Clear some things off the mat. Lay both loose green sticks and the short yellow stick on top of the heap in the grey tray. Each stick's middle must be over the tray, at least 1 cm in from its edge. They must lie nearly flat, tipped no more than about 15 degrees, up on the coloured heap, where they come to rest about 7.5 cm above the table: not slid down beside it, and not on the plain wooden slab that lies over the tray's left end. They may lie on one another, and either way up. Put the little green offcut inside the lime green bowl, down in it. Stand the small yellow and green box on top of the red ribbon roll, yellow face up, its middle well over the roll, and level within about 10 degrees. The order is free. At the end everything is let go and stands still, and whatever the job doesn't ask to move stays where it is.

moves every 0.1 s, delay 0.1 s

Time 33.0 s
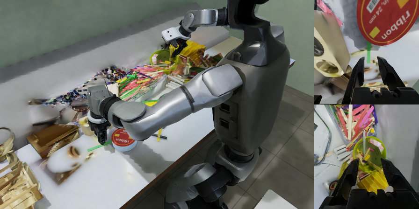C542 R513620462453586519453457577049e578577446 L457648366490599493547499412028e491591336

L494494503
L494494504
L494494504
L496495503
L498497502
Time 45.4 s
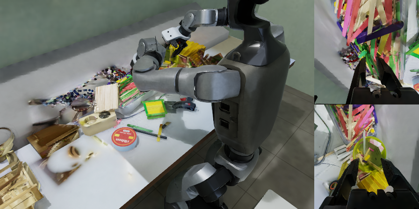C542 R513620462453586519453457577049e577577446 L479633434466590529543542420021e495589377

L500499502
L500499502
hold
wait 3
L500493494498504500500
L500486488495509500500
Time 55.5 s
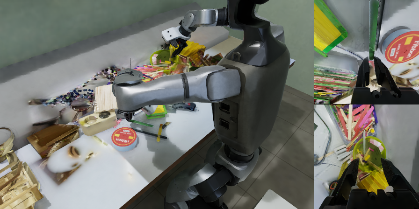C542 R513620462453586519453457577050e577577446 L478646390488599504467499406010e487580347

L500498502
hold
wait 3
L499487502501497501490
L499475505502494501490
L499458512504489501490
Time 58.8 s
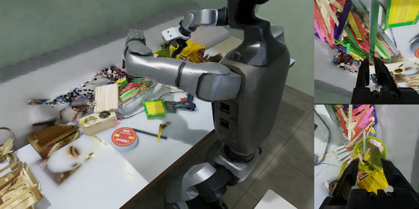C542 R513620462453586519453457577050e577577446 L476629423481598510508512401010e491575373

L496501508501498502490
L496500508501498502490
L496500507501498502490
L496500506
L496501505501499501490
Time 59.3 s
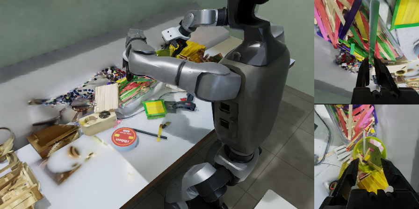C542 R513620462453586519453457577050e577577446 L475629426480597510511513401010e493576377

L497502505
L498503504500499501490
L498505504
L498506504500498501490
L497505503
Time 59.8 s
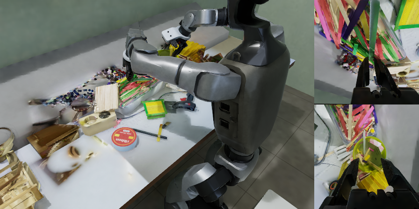C542 R513620462453586519453457577050e577577446 L475631428480597511512514402010e495577379

L497505503
L497505503
L497505503
L497504501
L497503500
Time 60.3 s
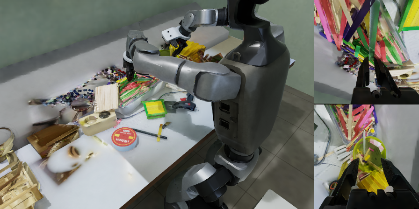C542 R513620462453586519453457577050e577577446 L475632430480597511514514402010e496579380

L497502499500499502514
L497501499500499502512
L497501499499500502509
L496501499
L497501499
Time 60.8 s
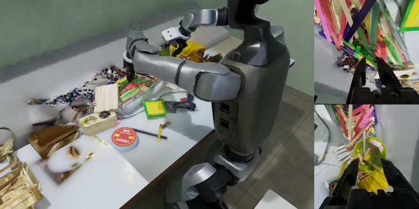C542 R513620462453586519453457577050e577577446 L474632430480597511515514402021e496579381

hold
hold
hold
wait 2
L501496500504496497500
L502492500507492494500
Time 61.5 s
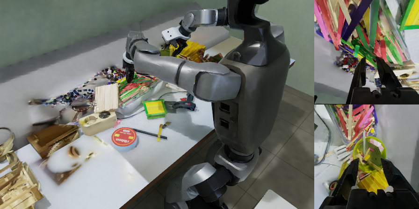C542 R513620462453586519453457577050e577577446 L474632429479597511515514402021e495579379

L506490498510487490500
L510492496512485488500
L514495493512484488512
L517497493512484488512
L515498497509490491507
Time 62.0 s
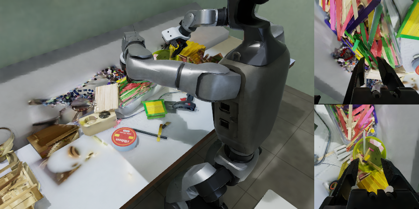C542 R513620462453586519453457577050e577577446 L476630426488597522538525411032e491578372

L513497496509490491500
L513497495511488490500
L511497495509490492500
L513496496510490491500
L514495495511488490500
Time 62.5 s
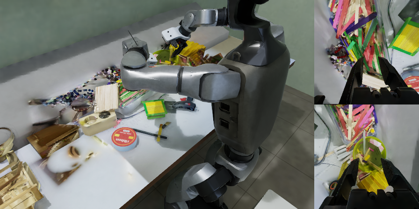C542 R513620462453586519453457577050e577577446 L480630424494595531553530420033e488580365

L510496495509490492500
L511495496509490492512
L512495495511489491512
L510495495509490492507
L511494496509490492500
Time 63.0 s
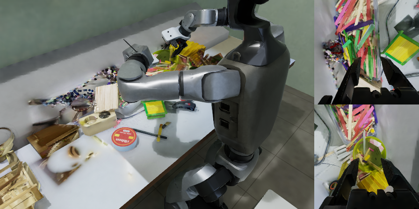C542 R513620462453586519453457577050e577577446 L485631420499591542569531434044e487582357

L512494496510489492500
L510496494509490492500
L511494495510489492500e503516483
L511495495512487491500
L508494496510490493500
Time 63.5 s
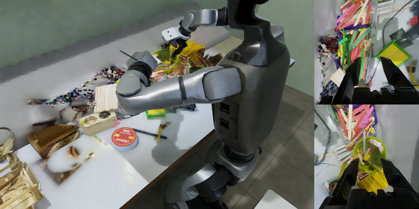C542 R513620462453586519453457577050e577577446 L490632416501585552583528453044e488588350

L508491498511490494513
L507494496512488493513
L510499493513485489507
L509497495514485489500
L509496496513485490500
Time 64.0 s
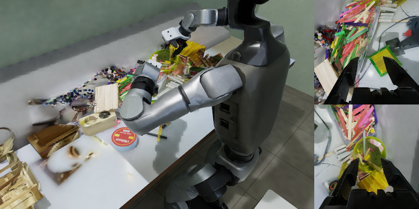C542 R513620462453586519453457577050e577577446 L493633413501577563593523471056e491595343

L508497496511485492500
L506497497508489494500
L504500497504490495525
L504503496502490495525
L507506495500490494514
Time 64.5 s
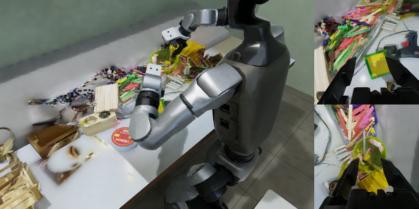C542 R513620462453586519453457577050e577577446 L496634412495570571599514494080e497604337

L505506494500491495500
L505506495500492496500
L504506495500492496500
L505506496500493496500
L504506495500494497500
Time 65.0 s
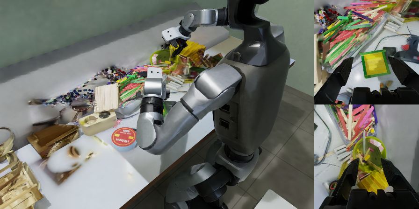C542 R513620462453586519453457577050e577577446 L497637410489570570599508507081e500609338

L504506496500495497500
L504505496500496497500
L504505496500496496500e503501496
L504506496499496496500
L504506497500496496500
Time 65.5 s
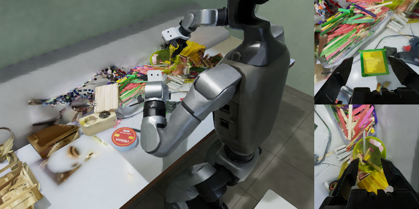C542 R513620462453586519453457577050e577577446 L498639410486571569599506514081e503612338

L506507497500496496500
L506507497500496496500
L506506498500496496500
L505506497500496496500
L505505497500497497500
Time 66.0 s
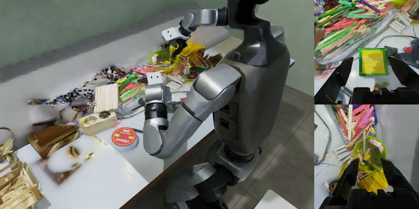C542 R513620462453586519453457577050e577577446 L499641409484572568598501521081e504613338

L504503497
L503501499
L504501498
L504501498
L504500499
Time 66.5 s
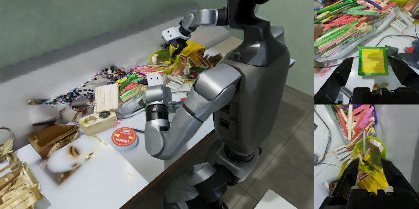C542 R513620462453586519453457577050e577577446 L499642409484572567597501523081e505614337

L503499500
L502499500
hold
hold
hold
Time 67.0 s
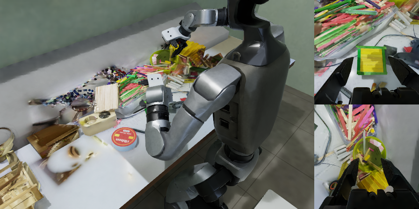C542 R513620462453586519453457577050e577577446 L499642409484572568597500523081e506614337

L501505501
L502509502500502500500
L502512502
L500513502
L499513501
L499513501
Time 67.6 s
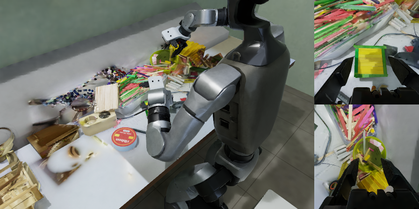C542 R513620462453586519453457577050e577577446 L500646410486571569598499521081e506615336

L499514501
L499514502
L499511501
L500506501
L500503500
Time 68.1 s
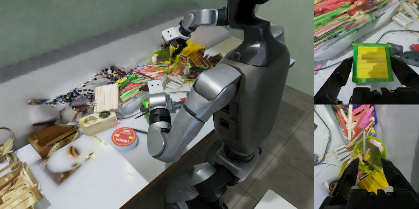C542 R513620462453586519453457577050e577577446 L500650410485572568598499522081e507615336

L500502500499500500485
L500501500499500500485
L500501500499500500490
L500501499499500500491
L500501499500500500491
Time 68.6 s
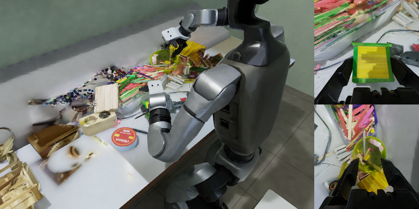C542 R513620462453586519453457577050e577577446 L500650410486572568598499522076e507615336

L502498498
L505495496
L505487496
L504479497
L503475499
L503475499
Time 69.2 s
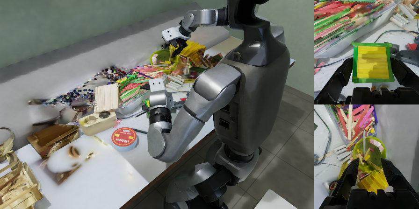C542 R513620462453586519453457577050e577577446 L501645409485572568598500522076e507615337

L502483500
L502492499
L501496500
L500497501
L500498501
